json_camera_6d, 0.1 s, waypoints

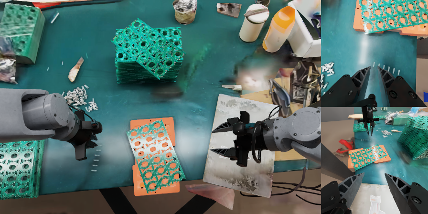R 149 92 759, -72 15 68, 18 -90 39, 50. L -204 109 843, 25 35 90, 16 90 -40, 16. Camera 858, 0 -40 -92
{"right": {"position": [0.149, 0.092, 0.759], "rotation": [-0.669, -0.405, -0.624, 0.181, -0.902, 0.391], "gripper": 0.050}, "left": {"position": [-0.204, 0.109, 0.843], "rotation": [0.955, -0.241, -0.172, 0.157, 0.904, -0.398], "gripper": 0.016}}

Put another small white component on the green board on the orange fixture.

{"right": {"position": [0.148, 0.093, 0.759], "rotation": [-0.671, -0.408, -0.619, 0.185, -0.901, 0.393], "gripper": 0.050}, "left": {"position": [-0.205, 0.109, 0.844], "rotation": [0.955, -0.243, -0.171, 0.159, 0.904, -0.397], "gripper": 0.017}}
